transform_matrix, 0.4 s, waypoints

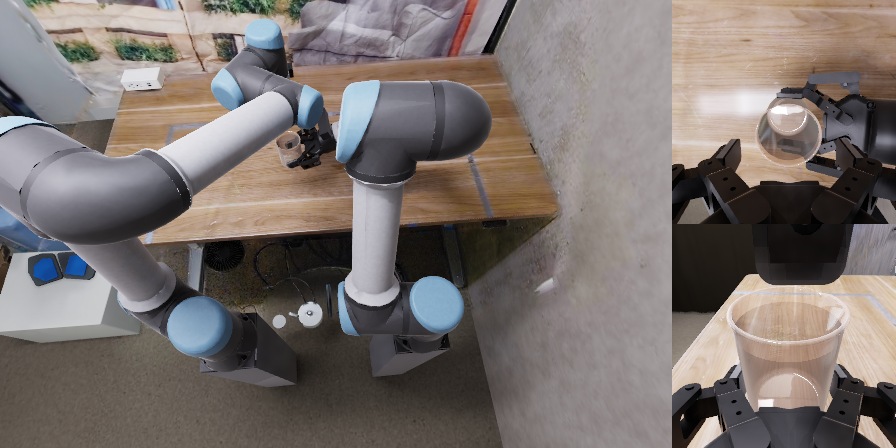R 514 61 111, -4 93 -37, 100 4 0, 64. L 516 61 211, 0 0 -100, 5 -100 0, 85. Camera -170 -38 954, 46 -2 -89, -9 -100 -2
right matrix: -0.017 0.999 -0.039 0.514 0.373 0.043 0.927 0.061 0.928 0.001 -0.373 0.111; gripper: 0.064
left matrix: 0.999 0.045 0.002 0.516 0.045 -0.999 -0.003 0.061 0.002 0.004 -1.000 0.211; gripper: 0.085

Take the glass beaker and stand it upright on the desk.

right matrix: -0.019 0.999 -0.040 0.514 0.370 0.044 0.928 0.062 0.929 0.003 -0.371 0.111; gripper: 0.025
left matrix: 0.999 0.046 0.000 0.516 0.046 -0.999 -0.002 0.060 0.000 0.002 -1.000 0.166
